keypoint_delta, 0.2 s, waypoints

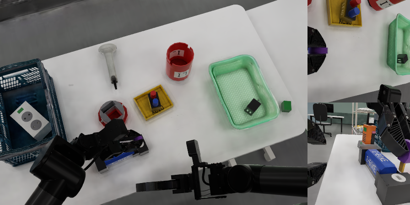R -36 1094 133, -93 36 -4, 35 93 13, 33. L -55 1068 282, 64 71 29, 41 1 -91, 11. Camera 1166, 0 93 36, 100 0 0

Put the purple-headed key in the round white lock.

R500500500498496499501505500 L505505497496500509505500489
